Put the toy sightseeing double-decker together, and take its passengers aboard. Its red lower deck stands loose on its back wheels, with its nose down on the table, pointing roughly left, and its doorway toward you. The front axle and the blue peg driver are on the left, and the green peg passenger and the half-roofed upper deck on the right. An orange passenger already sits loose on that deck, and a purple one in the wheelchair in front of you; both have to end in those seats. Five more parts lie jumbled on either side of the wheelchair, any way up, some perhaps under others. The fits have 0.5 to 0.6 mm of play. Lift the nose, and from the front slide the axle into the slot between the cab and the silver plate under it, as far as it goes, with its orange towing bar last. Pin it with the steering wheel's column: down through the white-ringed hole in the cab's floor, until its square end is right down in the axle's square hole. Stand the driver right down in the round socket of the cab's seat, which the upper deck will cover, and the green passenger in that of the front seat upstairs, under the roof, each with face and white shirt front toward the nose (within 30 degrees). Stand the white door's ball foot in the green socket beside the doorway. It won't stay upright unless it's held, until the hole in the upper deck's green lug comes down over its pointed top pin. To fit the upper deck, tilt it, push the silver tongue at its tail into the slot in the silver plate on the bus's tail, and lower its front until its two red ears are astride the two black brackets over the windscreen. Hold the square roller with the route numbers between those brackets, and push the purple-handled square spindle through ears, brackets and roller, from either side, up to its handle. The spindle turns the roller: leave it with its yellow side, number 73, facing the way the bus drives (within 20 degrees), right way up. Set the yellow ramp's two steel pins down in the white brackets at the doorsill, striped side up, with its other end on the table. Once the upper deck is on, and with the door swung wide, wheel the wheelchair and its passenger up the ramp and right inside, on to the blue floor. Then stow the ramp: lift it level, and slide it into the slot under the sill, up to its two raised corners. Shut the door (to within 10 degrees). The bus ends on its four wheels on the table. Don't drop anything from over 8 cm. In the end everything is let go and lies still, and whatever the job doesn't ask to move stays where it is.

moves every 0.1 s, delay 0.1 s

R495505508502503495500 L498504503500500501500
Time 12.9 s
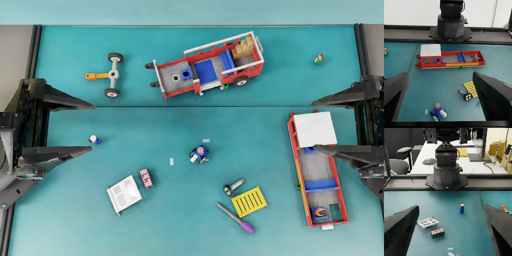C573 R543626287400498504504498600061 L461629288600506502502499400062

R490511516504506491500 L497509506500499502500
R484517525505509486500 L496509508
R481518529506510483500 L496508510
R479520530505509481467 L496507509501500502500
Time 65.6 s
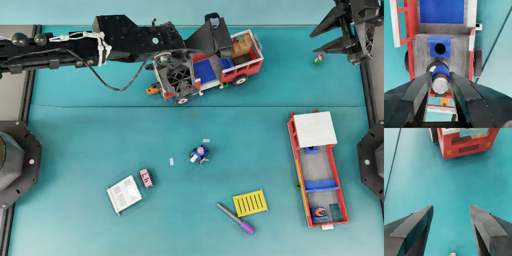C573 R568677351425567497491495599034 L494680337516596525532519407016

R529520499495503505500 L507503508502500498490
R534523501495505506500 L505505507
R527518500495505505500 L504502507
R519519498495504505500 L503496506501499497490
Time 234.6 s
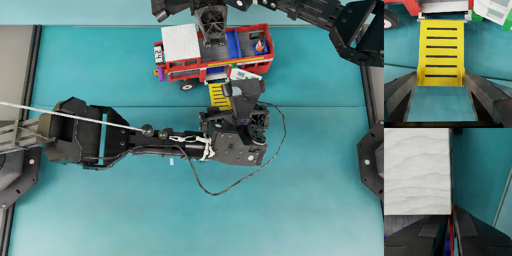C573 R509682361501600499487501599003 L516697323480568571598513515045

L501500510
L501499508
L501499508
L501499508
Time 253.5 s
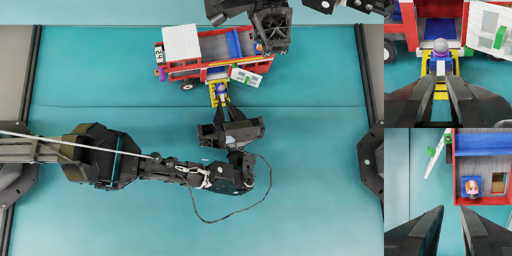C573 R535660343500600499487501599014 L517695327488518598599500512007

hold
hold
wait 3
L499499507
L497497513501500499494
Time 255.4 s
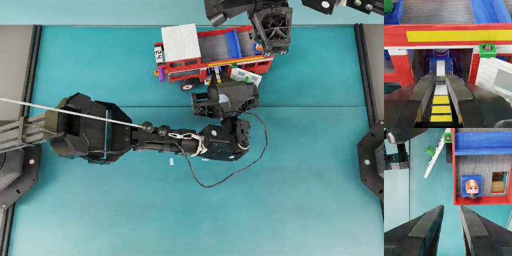C573 R535660343500600499487501599014 L513691343488526596599501513007

L501500504
L501500504
L501500504
L501500503
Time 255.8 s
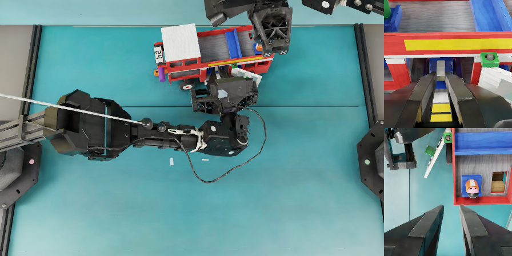C573 R535660343500600499487501599014 L513691346488526596599501513007

L500500504501500499494
L501500505
L501500504
L502500501
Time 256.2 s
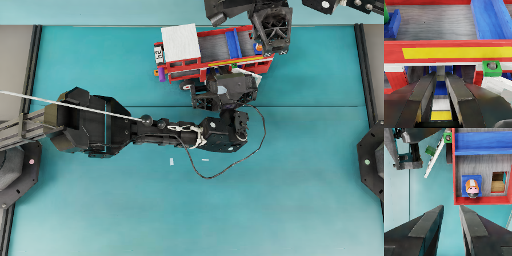C573 R535660343500600499487501599014 L513691348487526596599501513007

L502500499
L502500497
L502500497
L502501497
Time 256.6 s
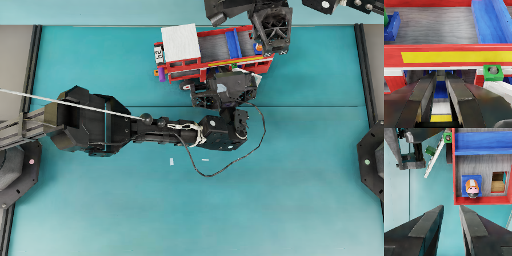C573 R535660343500600499487501599014 L513691349487526596599501513007

L502500497
L502500498
L502500498
L502500498
L501500498
hold
L501500499500501500514
L501500499500501500507
hold
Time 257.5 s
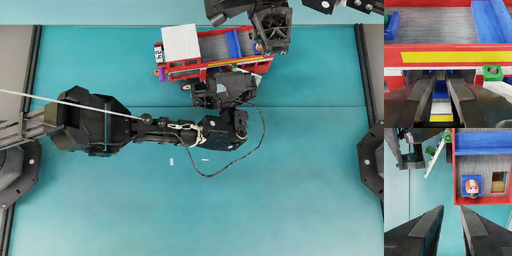C573 R535660343500600499487501599014 L513691348488525596599500512011

hold
hold
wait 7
L503504487
L505509472499500501500
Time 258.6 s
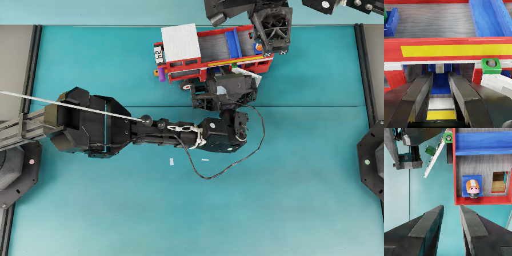C573 R535660343500600499487501599014 L513692348488525596599500512014

L505510473
L509501464498502500500
L510490461496501498500
L510492457492501497500
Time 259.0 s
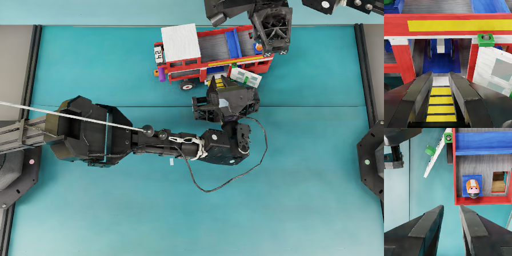C573 R535660343500600499487501599014 L514692339488527596599500512014

L511495453489501496500
L510497457488501497500
L507497472491500498500
L506499477491500498540
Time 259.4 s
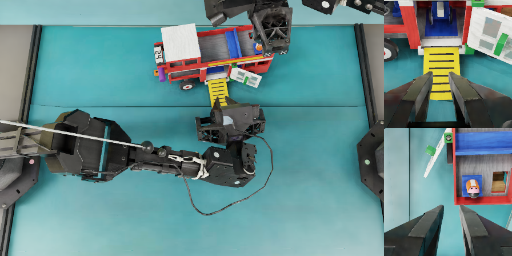C573 R535660343500600499487501599014 L516692326489538592599500512014

L506501480491500497540
L506502479491501497534
L507501479492502498515
L506499484495502498505
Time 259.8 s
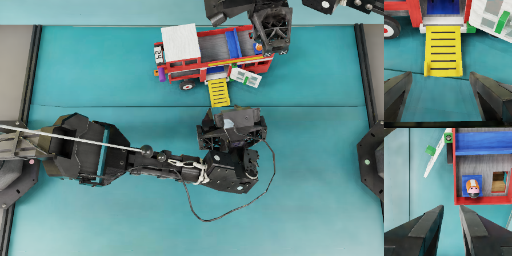C573 R535660343500600499487501599014 L516694320488547588599500513058

L505499492496501498500
L503501498496500498500
L502501501496500499500
L501501503496500499500
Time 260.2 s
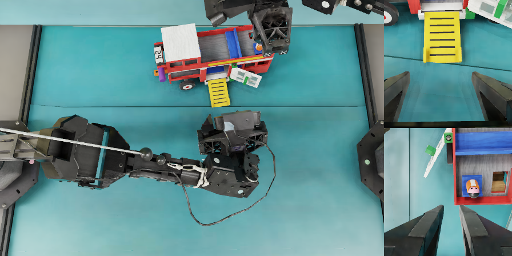C573 R535660343500600499487501599014 L517696318490551586599500512060

L500502505496499499500
L499503506496499500500
L499502504497500500500
L499500502
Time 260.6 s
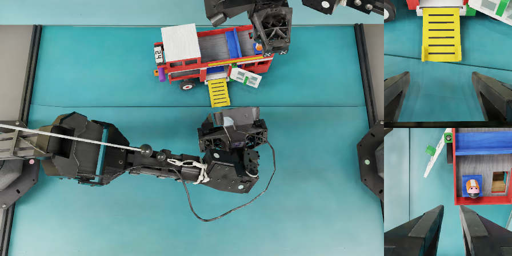C573 R535660343500600499487501599014 L517697319489554583599500513060

L500498501
hold
L500497501
L500497501
hold
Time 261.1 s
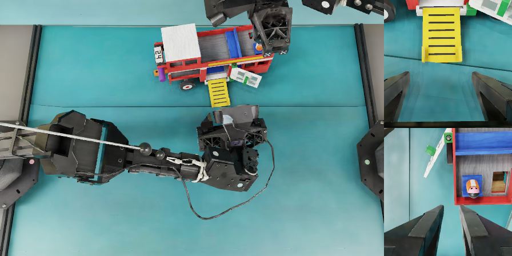C573 R535660343500600499487501599014 L517698319490555583599500512060

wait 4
L500509505500499501500
L499516510501498501500
L499518511
L498519512
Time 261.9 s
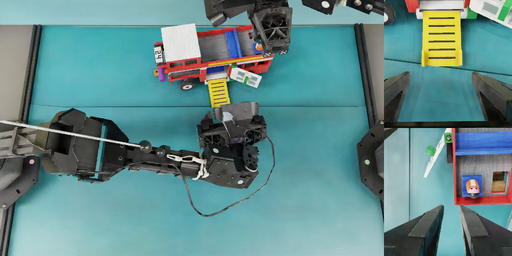C573 R535660343500600499487501599014 L517698321489555583599500513060

L498517510501499501500
L496517508
L495517508
L496515505
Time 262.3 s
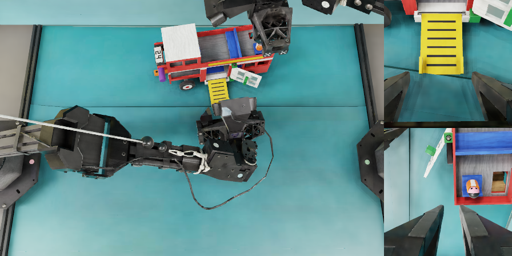C573 R535660343500600499487501599014 L516701324488555583599500514060

L498509505
L500502506500500501500
L500503506
L500503504
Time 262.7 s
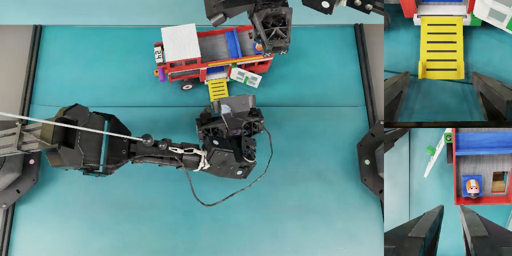C573 R535660343500600499487501599014 L516701326488555583599500515060

L500503502
L500503500
L501503499
L501503499
L501503499
L501503499
L501502499
L500503500
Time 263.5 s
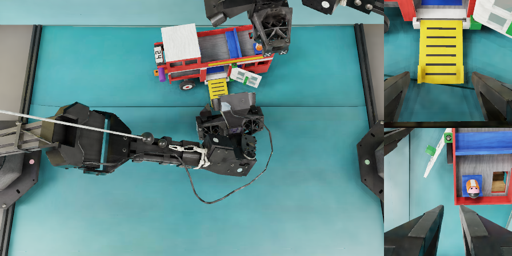C573 R535660343500600499487501599014 L516701327488555583599500515060

L499503500
hold
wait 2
L499501499500500500495
L500500499500500500495
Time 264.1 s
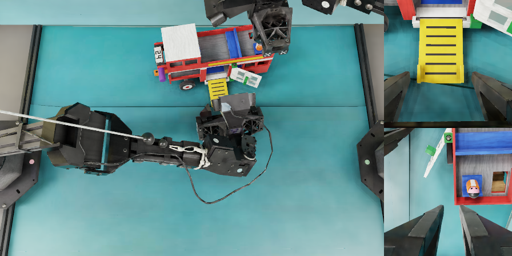C573 R535660343500600499487501599014 L516702327488555583599500515060

L500500499500500500495
L500500499500500500495
L500500499500500500495
L500500499500500500495
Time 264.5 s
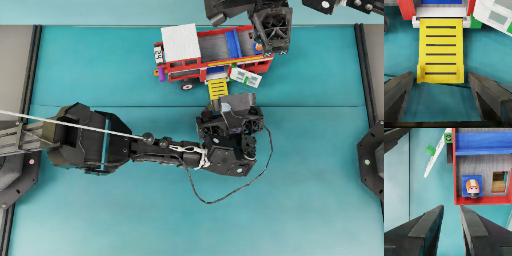C573 R535660343500600499487501599014 L516702327488555583599500515053

L499500500500500500495
L500500500500500500495
L500501500500500500495
L500500500500500500495
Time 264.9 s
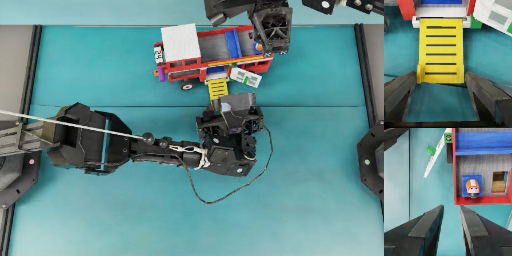C573 R535660343500600499487501599014 L516702327487555583599500515047

L499500500500500500495
L500500500500500500495
L500501500500500500495
L500500500500500500509
